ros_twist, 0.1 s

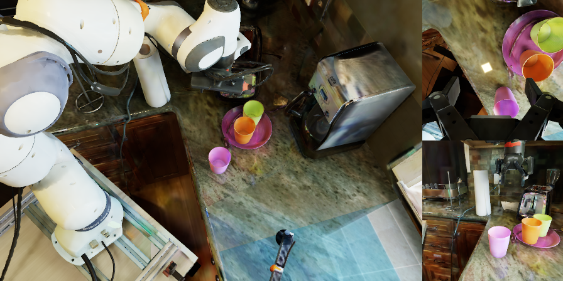R 494 -62 214, 2 2 -100, 51 -86 -1, 87. Camera 27 -413 1009, 36 29 -89, 63 -77 1

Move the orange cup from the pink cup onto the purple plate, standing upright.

twist: {linear: {x: 0.000, y: -0.001, z: 0.003}, angular: {x: -0.02, y: 0.03, z: 0.03}}
gripper: {position: 0.088}
